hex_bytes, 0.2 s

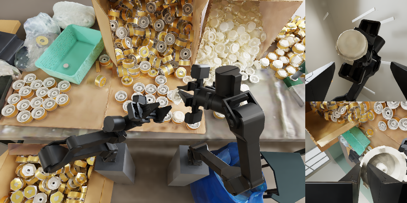R 100 520 336, -61 50 61, -6 74 -67, 6. L 45 567 293, 78 -62 11, -58 -77 -26, 78. Camera 940, 1 88 48, 100 -1 0

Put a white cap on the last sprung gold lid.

79885174182E7A6880FAC800800800800800800193
